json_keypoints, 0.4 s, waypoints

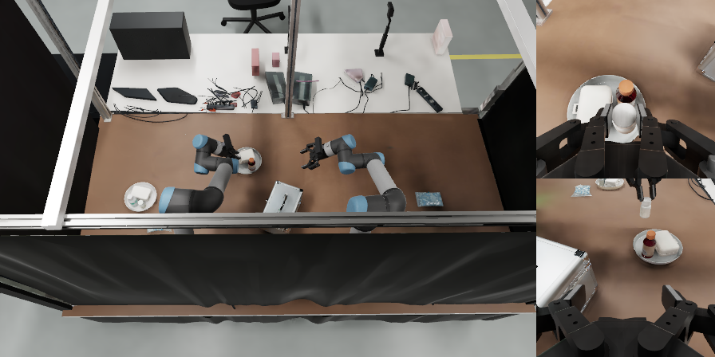R 533 -33 234, -2 79 -62, 100 3 -1, 85. L 587 325 186, 18 -59 -78, -96 -29 0, 27. Camera -493 146 2055, 45 0 -89, 1 -100 0
{"right": {"points": [536.0, -127.5, 308.2, 480.8, -34.6, 234.2, 585.4, -31.8, 233.7]}, "left": {"points": [565.5, 396.2, 279.7, 564.6, 318.2, 185.5, 609.8, 331.7, 185.8]}}

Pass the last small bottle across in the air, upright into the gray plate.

{"right": {"points": [535.8, -127.5, 308.0, 480.6, -34.6, 234.1, 585.4, -31.9, 233.6]}, "left": {"points": [564.9, 395.9, 239.9, 570.5, 320.1, 145.7, 601.6, 329.4, 145.6]}}
